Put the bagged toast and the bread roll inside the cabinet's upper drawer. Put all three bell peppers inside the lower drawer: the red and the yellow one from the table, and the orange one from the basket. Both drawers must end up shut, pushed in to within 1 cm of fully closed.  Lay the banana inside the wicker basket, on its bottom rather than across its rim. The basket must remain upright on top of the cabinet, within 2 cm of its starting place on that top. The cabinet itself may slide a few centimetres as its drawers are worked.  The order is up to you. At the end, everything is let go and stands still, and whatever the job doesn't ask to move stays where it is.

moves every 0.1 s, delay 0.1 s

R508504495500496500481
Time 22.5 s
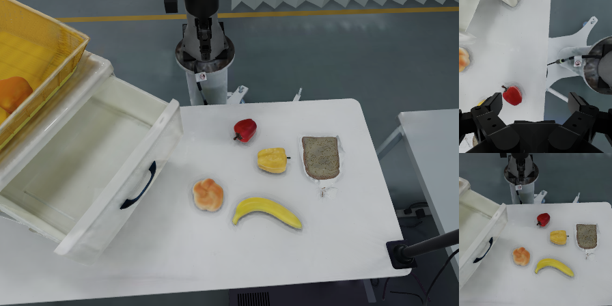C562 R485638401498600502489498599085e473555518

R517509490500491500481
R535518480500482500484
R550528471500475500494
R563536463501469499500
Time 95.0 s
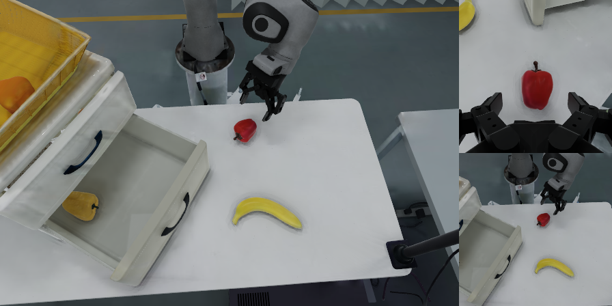C562 R519690387466588468427497569085e487549466

R502501508498498498500
R502500508498498498500
R501499506
R499498503
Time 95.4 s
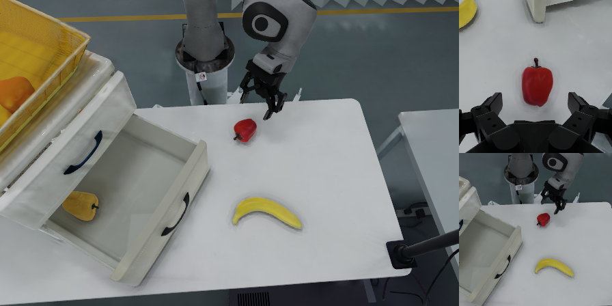C562 R519690389468588466426499567085e487549467

R498498500
R498499498
R499500498
hold
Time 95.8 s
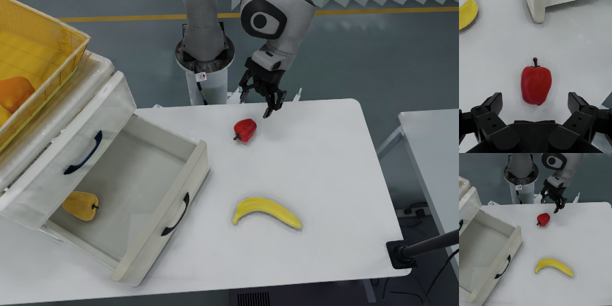C562 R519689389468588465426500567085e486549468

hold
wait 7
R498510497
R496518495501498500500
R493530491501498500500
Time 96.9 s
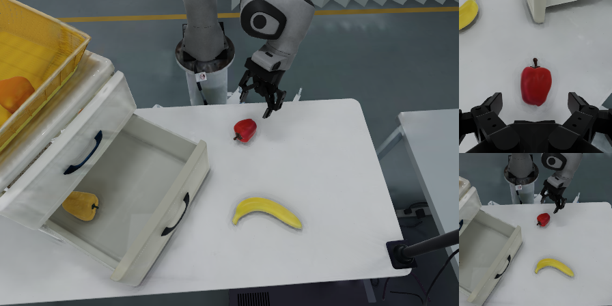C562 R519690389468588465425500566085e486549467

R490539487501498499500
R489542484
R490542482
R493537482
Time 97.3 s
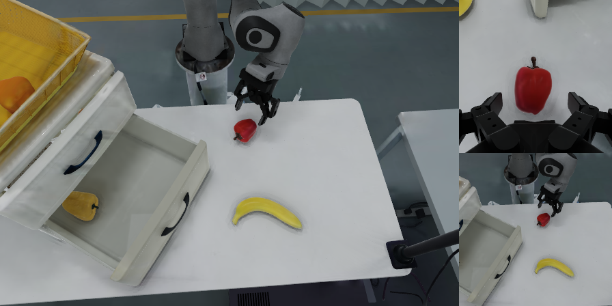C562 R515699387470588464423499563085e489551458

R495531483
R497525484
R498520485
R499513488
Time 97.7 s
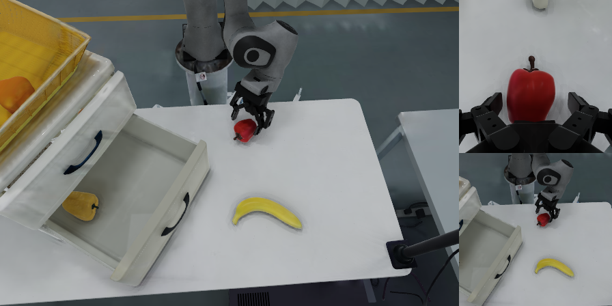C562 R513708385470589465423499563085e492555449

R501507490
R501503492
R501500492
R501500493498501500460
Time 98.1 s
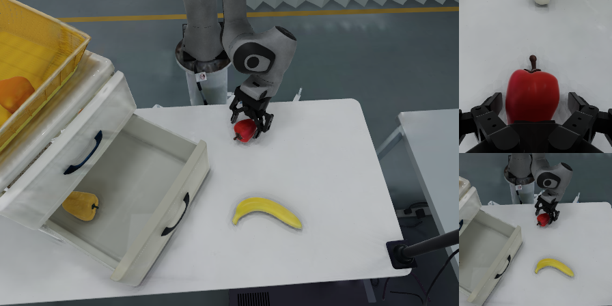C562 R512711384470589466423498564085e493557445

R501500493498501500460
R500500494499501500460
R500501496499500500460
R501501498500500500460
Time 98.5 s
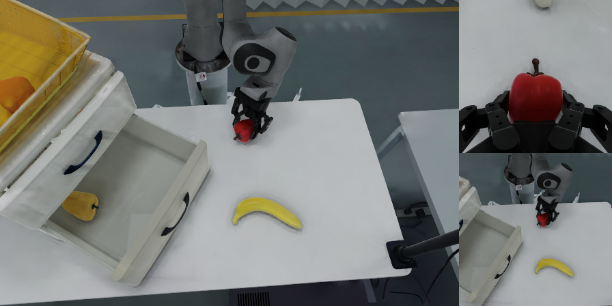C562 R512711382470589465423500564060e493557445

R501501501500500500460
R501501502500500500460
R501501502500500500460
R501501502
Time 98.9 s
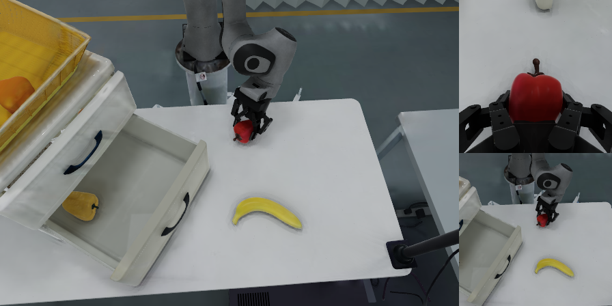C562 R512711381470588464423500564057e493557445

R501501502
R500501502
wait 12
R501491503
R502480505
R499462503500504501490
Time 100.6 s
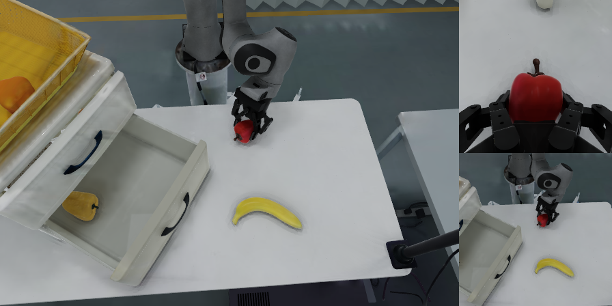C562 R513711382470588464423500564057e493557446

R495443500500507501490
R482425487498513502490
R469415478496519504490
R455414471496524505490
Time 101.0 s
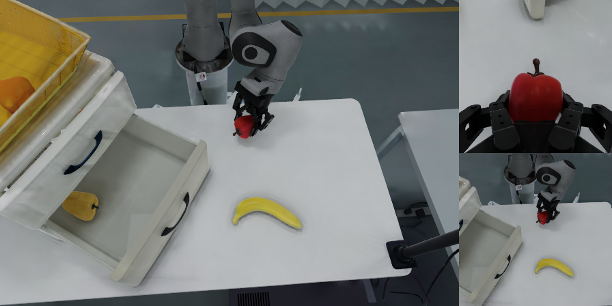C562 R512701380467589469431499572057e490553453

R447417468497527504490
R443425461498529504490
R441432456499531503490
R441440453500531503490
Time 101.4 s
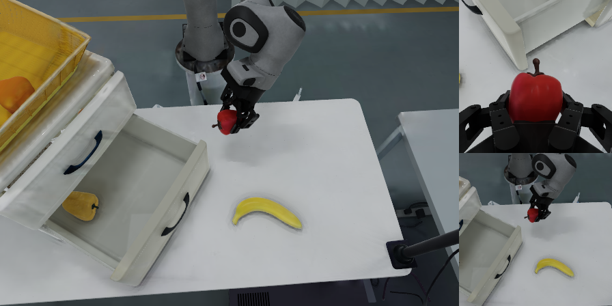C562 R497679370454586476455501589057e484549463

R442446451501531503490
R442453448502531503490
R442460446503532503490
R440471445504532502490
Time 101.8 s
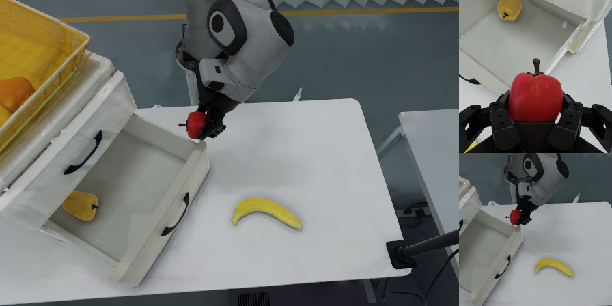C562 R477664356445583490486503599057e482550460

R439479444504532502490
R437491445503531501490
R436500445503531501490
R439512451503528501490
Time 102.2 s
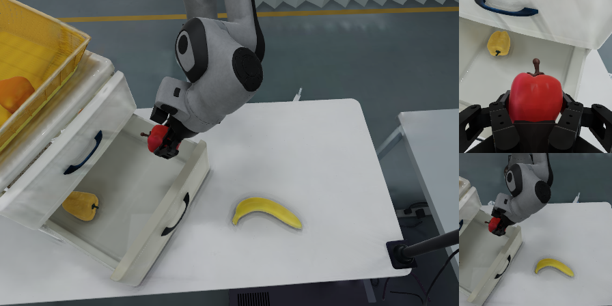C562 R456659341442581509518502598057e482557444

R443520455503526501490
R454533468504520503490
R463542479504515504490
R473550492505509505490
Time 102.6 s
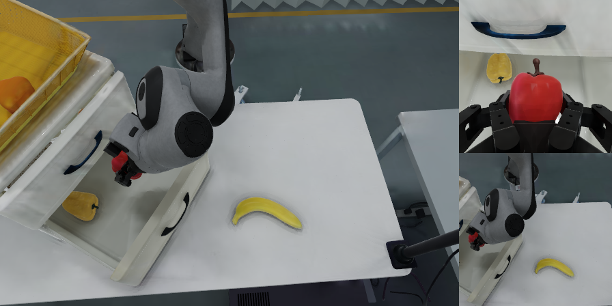C562 R436668331441577524540502592057e480570426

R478552501505506505490
R476546506505503506490
R471539507504501507490
R465530509503500508490
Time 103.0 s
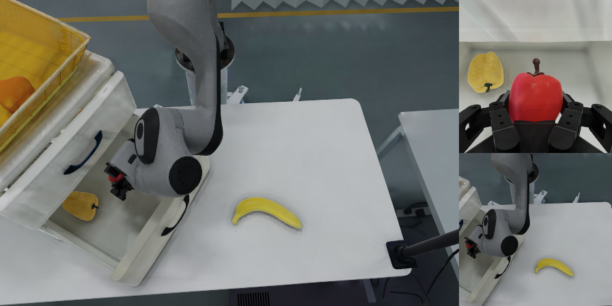C562 R427687333437571533545499589057e480581415

R462525511503500508490
R465519511502500506490
R469515511502500504490
R473512510
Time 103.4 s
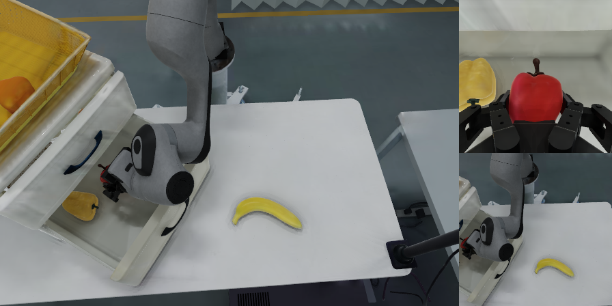C562 R416698338431563536546499589056e479588411

R476510509500500501490
R480507507
R483506506
R490500502
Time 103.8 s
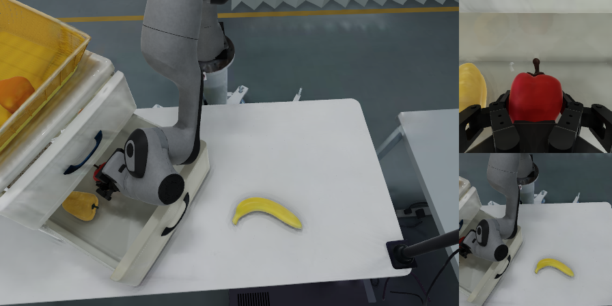C562 R409704341429560537546499589056e478592409

R495497500498500497490
R499497499498500497517
R500497499499500497517
R501497499499500497517
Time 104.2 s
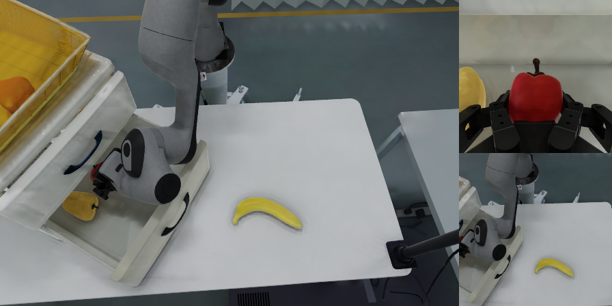C562 R406705342428559537545500589059e477592409

R500497499499500497512
R501495499
R501494499
R503494500
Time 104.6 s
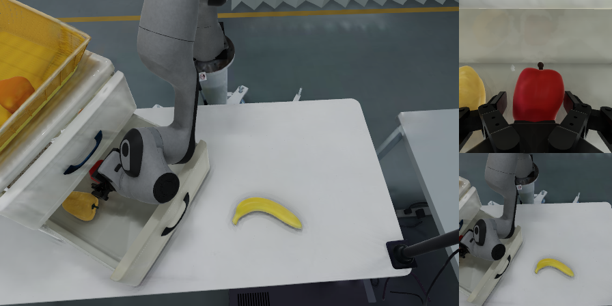C562 R405705342429560536545500589074e476592409

R504494500
R503496501
R502498502
R501500503
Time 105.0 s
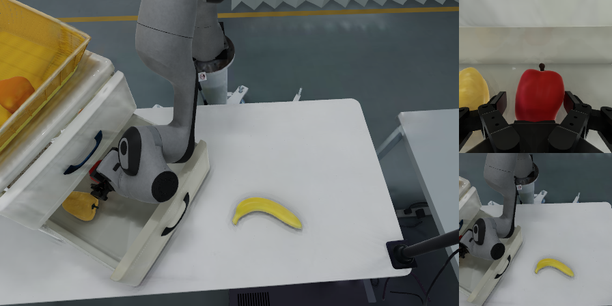C562 R406704341430561535545501589074e476591409

R501501503
R500501503
hold
hold
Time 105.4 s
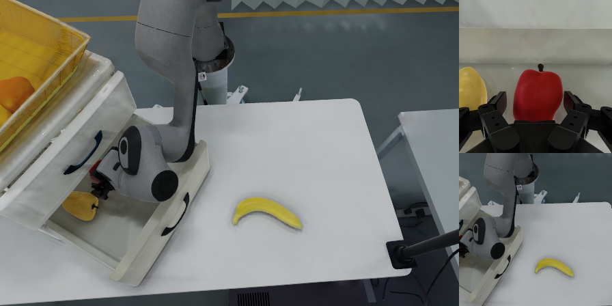C562 R406704342430562536545499589074e476590410

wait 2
R508493496
R516486492
R529475485499501498500
R540465478498501496500
R551453472496500493500
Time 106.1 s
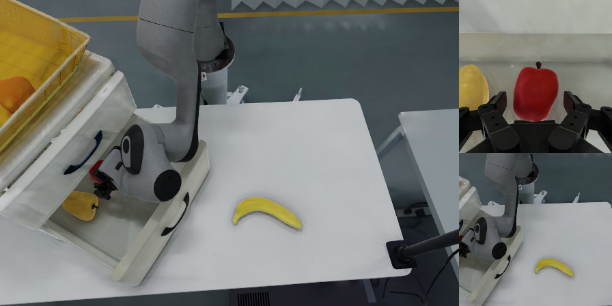C562 R410701340431563536546499589074e477588411

R557445468494500490500
R553434471494500489500
R546427475494500488500
R543426479494500488488
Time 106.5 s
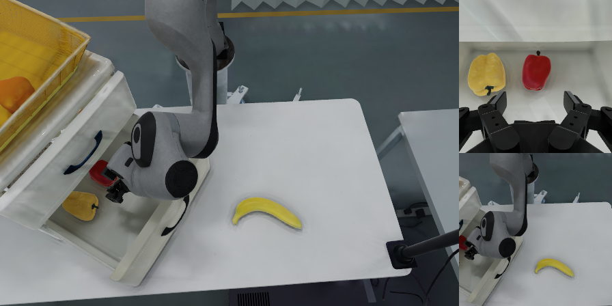C562 R427684331438572531545500589074e479581416

R543429482494500488488
R555445484494498486491
R567460485493496485500
R578482487493495484500
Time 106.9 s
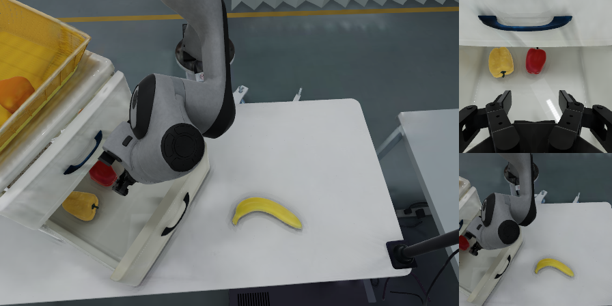C562 R442663325450583524544500590062e480572423

R585499488493494484500
R586517490494494484500
R585530490493494483500
R581539492493495484500
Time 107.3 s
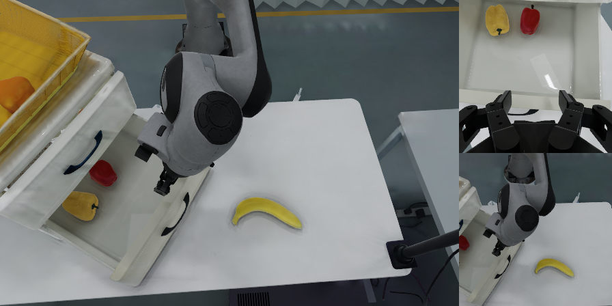C562 R469660322465592516538499593062e483568427

R579543493493496484500
R578545494493496485500
R578546494493497486500
R577548494494498487500
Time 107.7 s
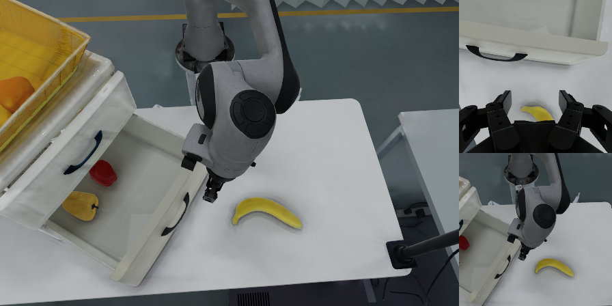C562 R494670320481598508531498595062e486569427

R576548494495498487500
R567544493495499489500
R558540493496500491500
R542532492497501493500
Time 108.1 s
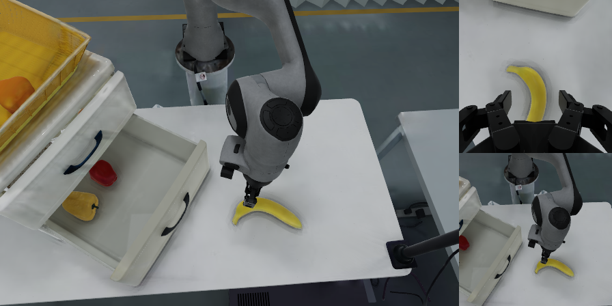C562 R517682321494600503525498597062e489572424

R531526492497502495500
R517518492498503497500
R509512492498503498500
R505509492498503499500
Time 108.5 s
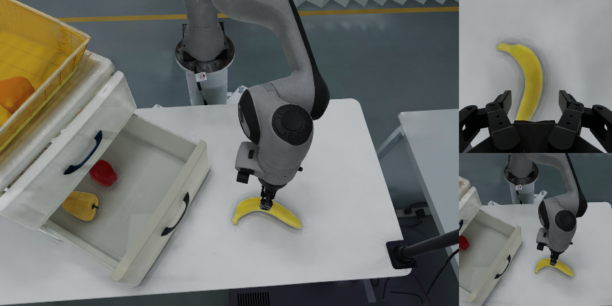C562 R526687321499600502524498597062e491574422

R504508492498503499500
R503509493499503500500
R503509493499503500500
R503508494
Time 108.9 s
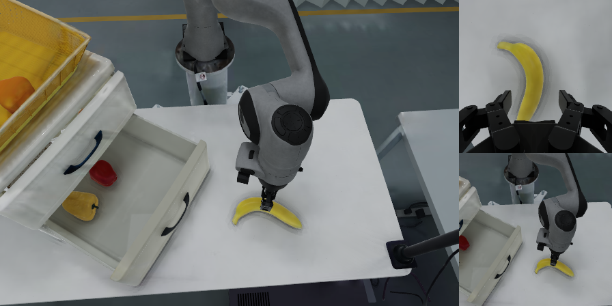C562 R526687320500600501524499597062e491575422

R503507494
R502504495
R501501496
R500499498
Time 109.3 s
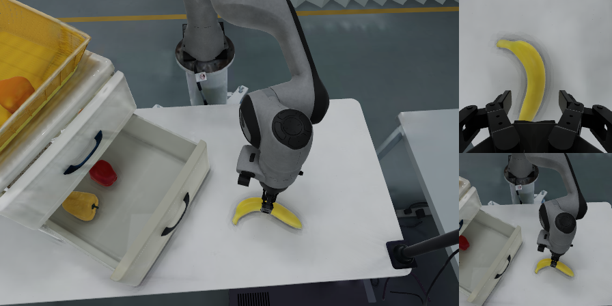C562 R527690319500600501526499597062e492576421

R499498499
R499498501
R499499501
R499500502
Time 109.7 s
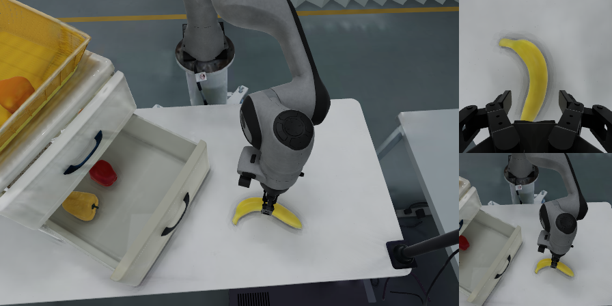C562 R527690318500600500526500596062e492577421

R499500502
R499500502
R499500502
R499500502
R499500502
R500509503
R500518504
R500532504
R501542504
R501546502
R501545500
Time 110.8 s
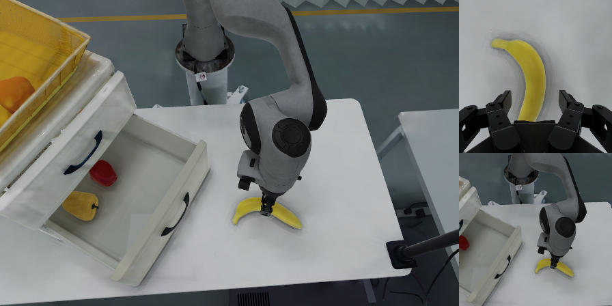C562 R527697320500600502526498597062e493580419

R501538499
R501531497
R501523496
R501518495
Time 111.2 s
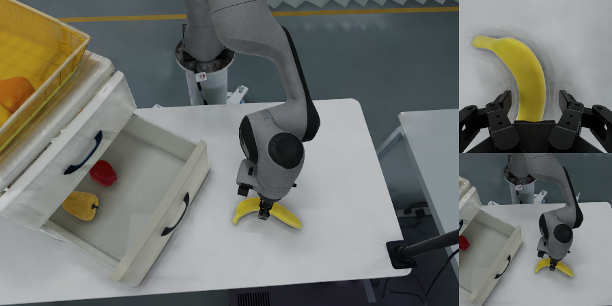C562 R527709321500600503526498596062e494585415

R501511495
R501506494
R501502494
R501501494
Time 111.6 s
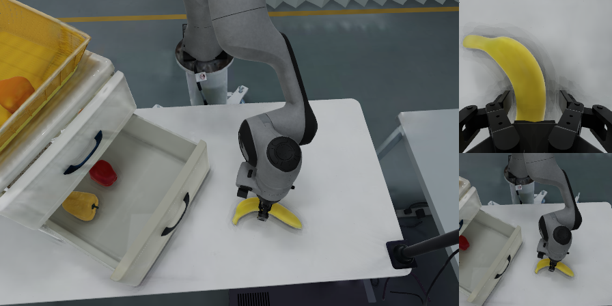C562 R527713321500600503526497596062e494586414

R501501494498501500460
R501501494498501500460
R501501495498500500460
R501501496498500500460
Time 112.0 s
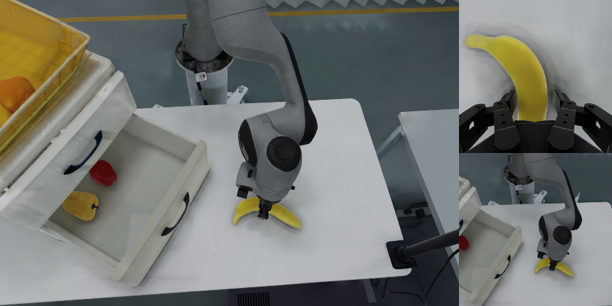C562 R527713320500600502527498596045e494587414

R500501498499500500460
R500502499500500500463
R499502500500500500464
R499502500500500500464
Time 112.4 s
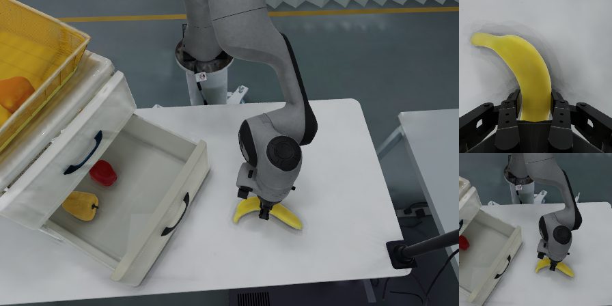C562 R527713320500600500527500596036e494587414

R499502500
R499502500
R499502500
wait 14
R500491501
R499480501
R494461503
R489443506500499500490
R477426513501498500490
R467415522502496501490
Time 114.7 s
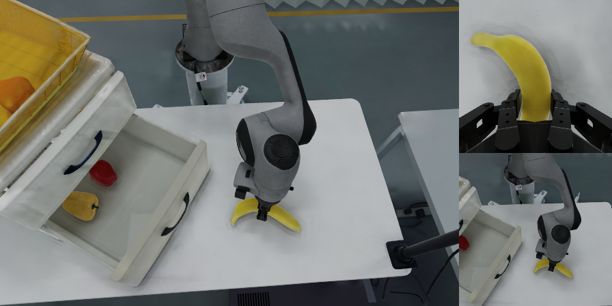C562 R525708317500600499528501596036e493584415

R456410531502495500490
R450408538503495500490
R448409543503495500490
R449411546503494499490
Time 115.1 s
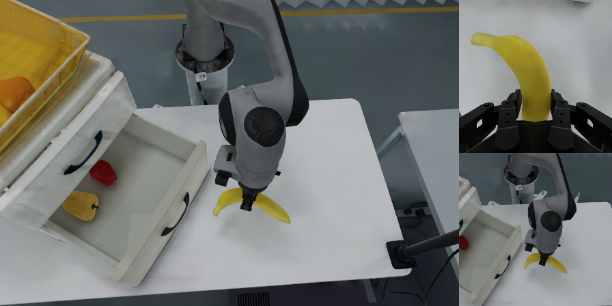C562 R512686318499600498527502596036e487572424

R450413547503494498490
R451416548503494497490
R450419549503495497490
R449422550503495497490
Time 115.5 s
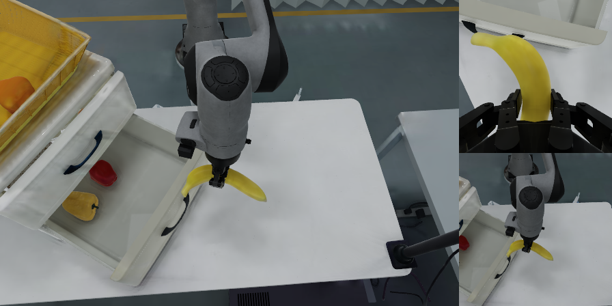C562 R494663324497600498523502597036e480560437

R449425551503495496490
R449428551502494496490
R449431552502494495490
R449433552502494495490
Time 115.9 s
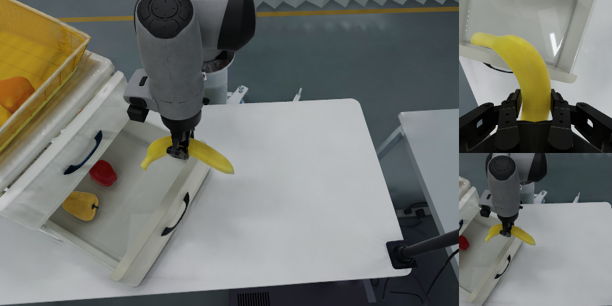C562 R474642332496600499521502598036e476553450

R449435553502494495490
R449437552502493494490
R449439551501493494490
R448440549501493494490
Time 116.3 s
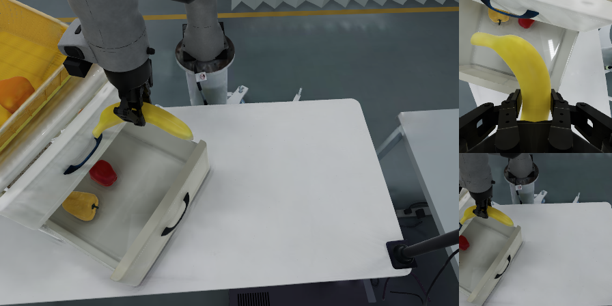C562 R453625343495600500518501598036e474550461

R447443547501493494490
R445446546501492494490
R442452544501492494490
R440457543501492495490
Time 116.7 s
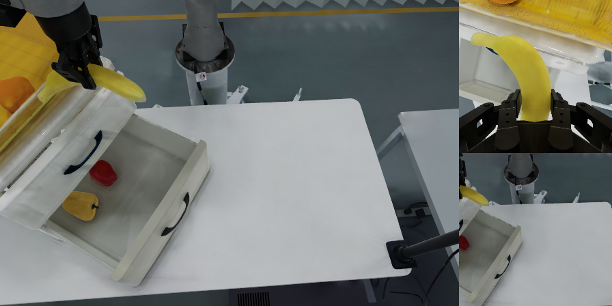C562 R431610353496600500515501599036e471548467

R437467542501492495490
R435474540501492495490
R433487537501491495490
R432499533501491495490
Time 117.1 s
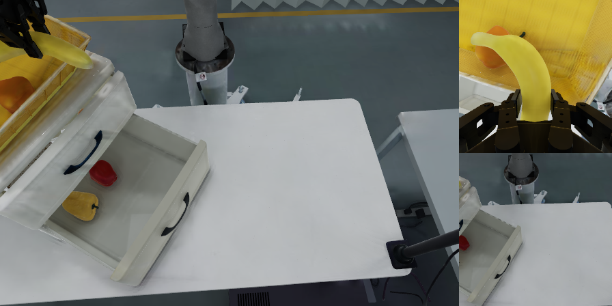C562 R407602364496600500511501599036e468548468

R436509528501491495490
R440514523500492494490
R453516516499493494490
R462515510498493495490
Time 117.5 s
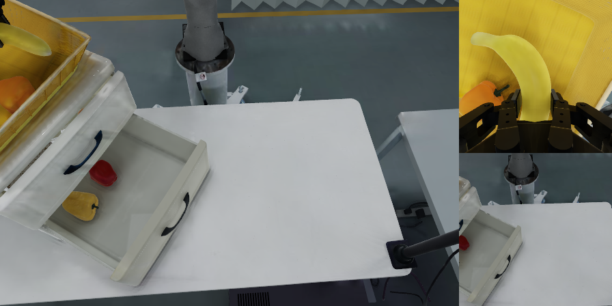C562 R382606375496600503507497600036e463550464

R476518505497494495490
R485520502496494495490
R495525500496495495490
R501529500495495495490
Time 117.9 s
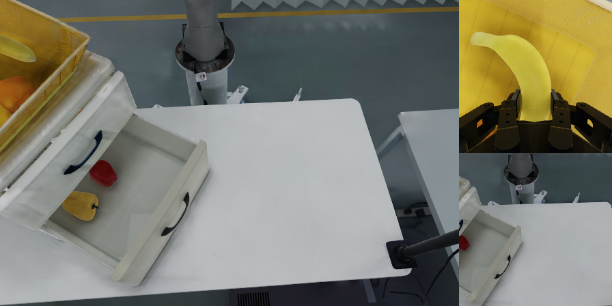C562 R370615377496600505505496600036e458552459

R508527500495496495490
R513523501495496495490
R515511502495496495490
R516502502495497495490
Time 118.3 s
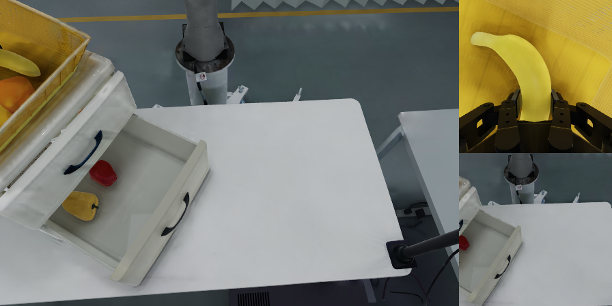C562 R367625377496600505504495600036e457553457

R516498502495497495518
R516498502495497495518
R516498502495497495518
R516497502495497495512
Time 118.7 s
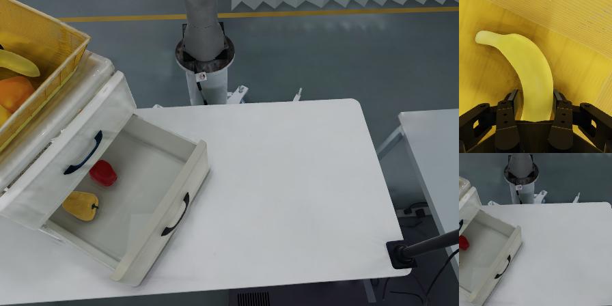C562 R368626377496600505503495600047e457553457

R514495503495497496500
R511493503496498497500
R508494503
R505497501
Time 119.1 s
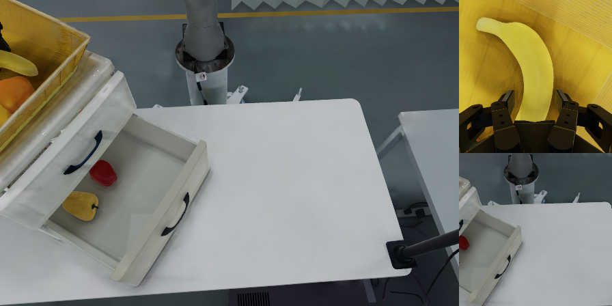C562 R371625377500600501501499600054e458552459

R502500499
R500502498
R498503498
R497502498
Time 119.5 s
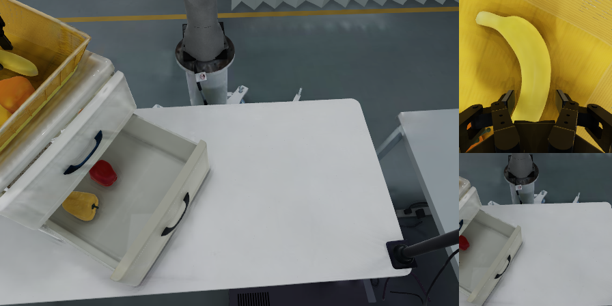C562 R372624378501600499500501600054e459552461

R496501498
R496501498
R497501498
R497500498
R498499498
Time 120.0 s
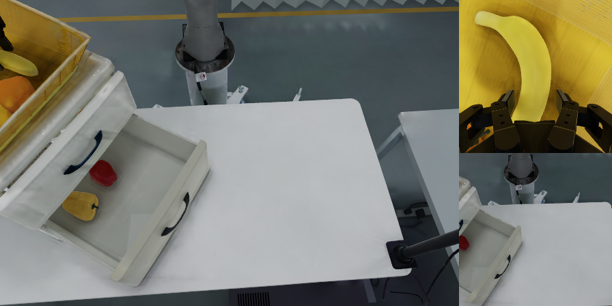C562 R372625378501600500500500600054e459552460

R498498498
R498498499
R499498499
hold
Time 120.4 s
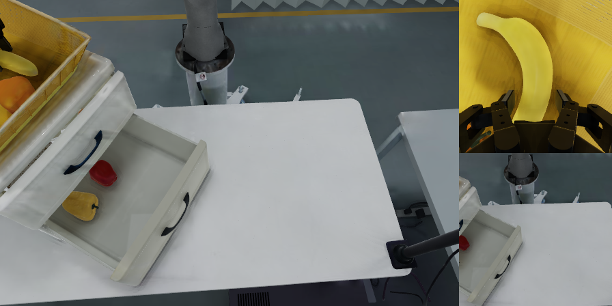C562 R371625377500600500500500600054e458552460

hold
hold
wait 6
R501489501
R501478501
